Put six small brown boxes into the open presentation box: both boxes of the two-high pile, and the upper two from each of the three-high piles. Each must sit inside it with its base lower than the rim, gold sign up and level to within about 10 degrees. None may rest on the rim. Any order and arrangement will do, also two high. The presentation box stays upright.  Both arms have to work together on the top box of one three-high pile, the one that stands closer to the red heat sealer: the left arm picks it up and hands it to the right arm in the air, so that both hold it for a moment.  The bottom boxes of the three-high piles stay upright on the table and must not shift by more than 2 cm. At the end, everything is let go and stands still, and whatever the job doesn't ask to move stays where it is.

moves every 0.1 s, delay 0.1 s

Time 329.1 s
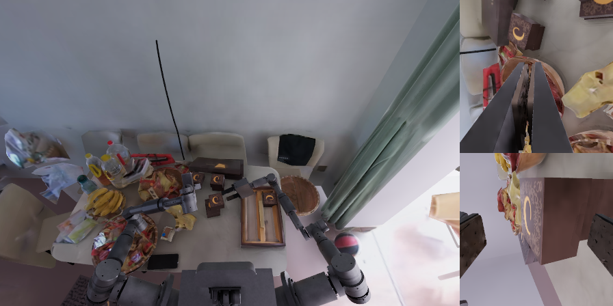C548 R487784418409534478533594508078e592756352 L442741410488582556519557420001e377730365

R500502499
hold
hold
hold
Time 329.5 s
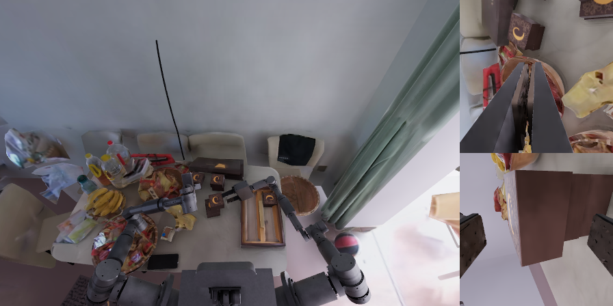C548 R487787417408534478533594507078e591757351 L442741410488582556519557420001e377730365

hold
R494502499
R489503498500501499500
R487503497
R487504496
R491503497
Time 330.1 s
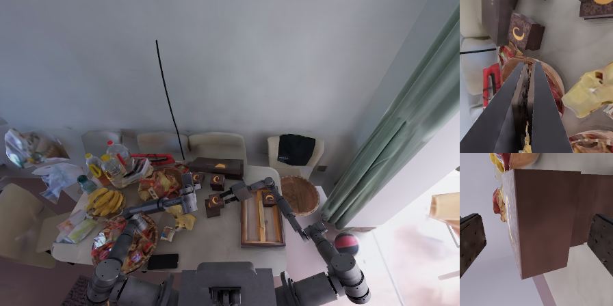C548 R483788417408534479533594507078e589757350 L442741410488582556519557420001e377730365

R491503498
R488504498
R487505497
R487505497
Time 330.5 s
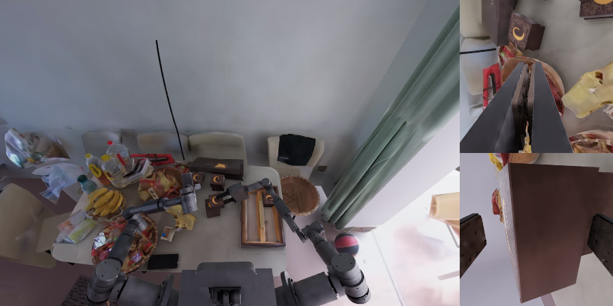C548 R478789416408534479533594507078e587757350 L442741410488582556519557420001e377730365

R492497498
R498489500
R500486501500501500488
R500485500500501500488
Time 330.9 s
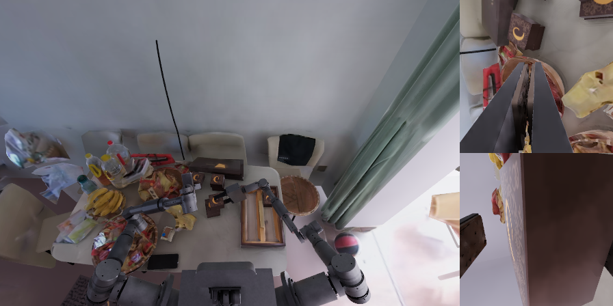C548 R475788414409534479534594507074e585757350 L442741410488582556519557420001e377730365

R500492499501500500484
R500497500500500500487
R501498500500500500484
R501498500500500500487
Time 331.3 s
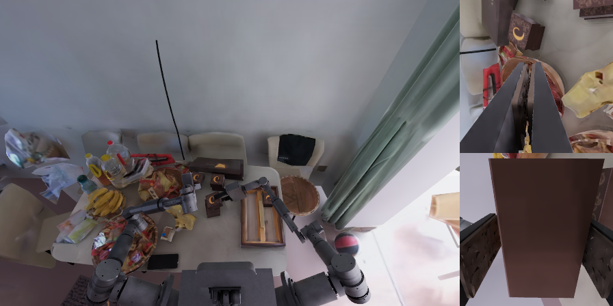C548 R475784414408534479533594508049e586757350 L442741410488582556519557420001e377730365

R500498500500500500487
R500498500500500500488
R500496500500500500492
R500494500500500500492
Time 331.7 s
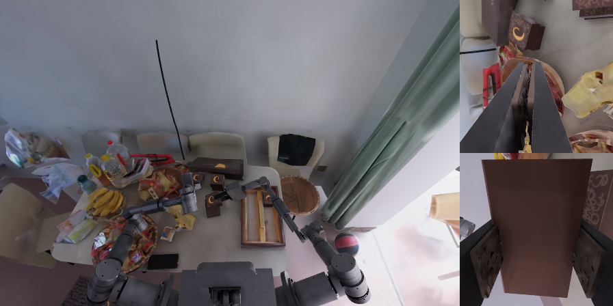C548 R475783414408534479533594508041e586757350 L442741410488582556519557420001e377730365

R500485500500500500492
R500477500
R508476504499508499490
R516479506497516497490
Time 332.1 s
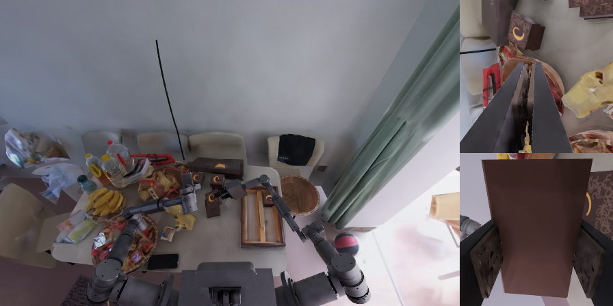C548 R475775415408535481534594506041e589758349 L442741410488582556519557420001e377730365

R519481505497518496490
R521484506497518496490e520515478
R520482506497518496490e517512481
R520481507497518496490
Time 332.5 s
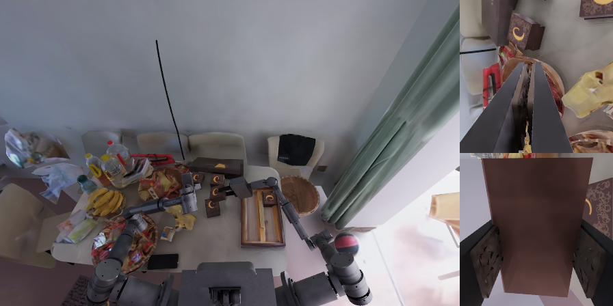C548 R483767417408540504539592491041e598764341 L442741410488582556519557420001e377730365

R520482506498518496490
R519481506498518495490
R520482507497518495490
R520481506497517496490
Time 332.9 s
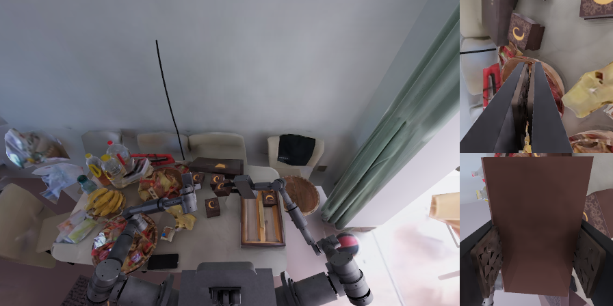C548 R491758420416546527540588475041e605766337 L442741410488582556519557420001e377730365

R519479505498517496490
R519480506498518496490
R519479506498518496490
R520480507498518495490
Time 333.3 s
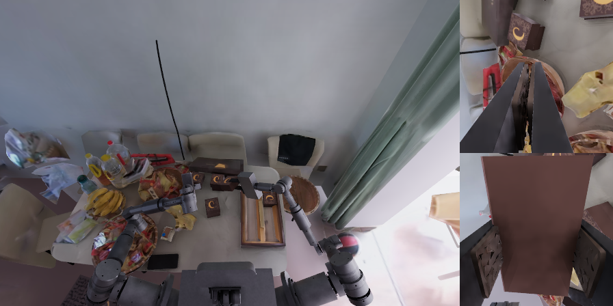C548 R500750423429553546537584460041e606765338 L442741410488582556519557420001e377730365

R519478506497517496490
R518478506497517496490
R518479505498518496490
R519479505498518496490
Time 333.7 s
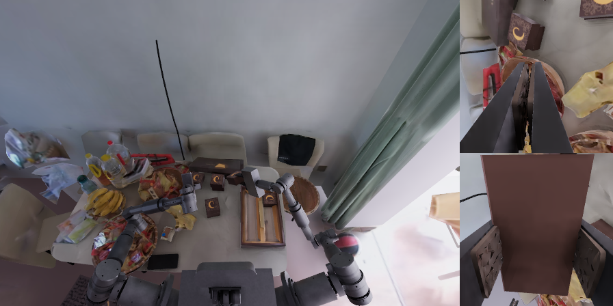C548 R509742426448560561529580447041e602761344 L442741410488582556519557420001e377730365

R511487503499510497490
R501496500
hold
hold
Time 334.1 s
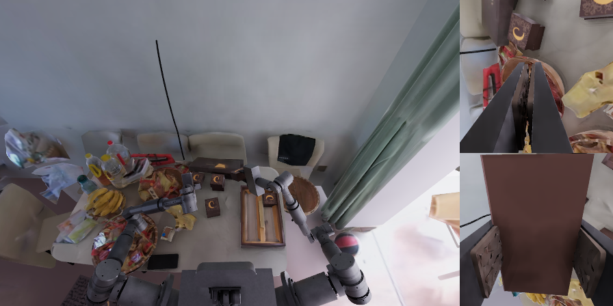C548 R512736427457561566524579443041e598758349 L442741410488582556519557420001e377730365

hold
R502507502499502500490e500502498
R507527507497508499490e500507492
R513550512494516498490e499512485
R519566512494521496490e499516480
R523573508496522495490e499518475
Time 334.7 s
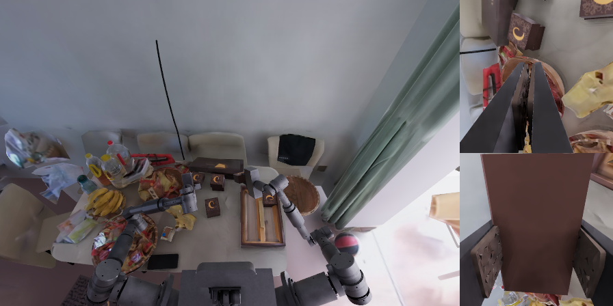C548 R516751431471566569515574435041e598761345 L442741410488582556519557420001e377730365

R525571503499521494490e500518473
R523562499500518494490e500515476
R518547496501514495490e499511481
R510527496501508497490e500507487
